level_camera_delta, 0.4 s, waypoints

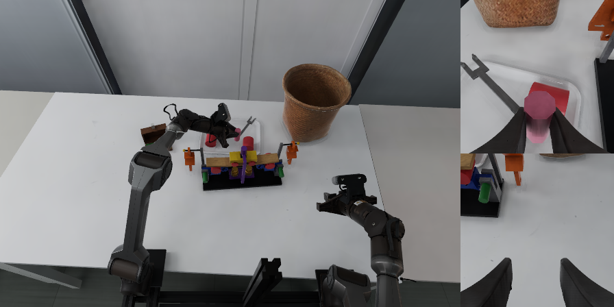R 324 740 349, -10 74 66, 99 0 14, 42. L 33 836 662, 81 55 20, 23 1 -97, 22. Camera 937, 1 83 56, 100 -2 0

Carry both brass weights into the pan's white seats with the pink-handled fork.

R500500500500501500501 L496514496500505504478
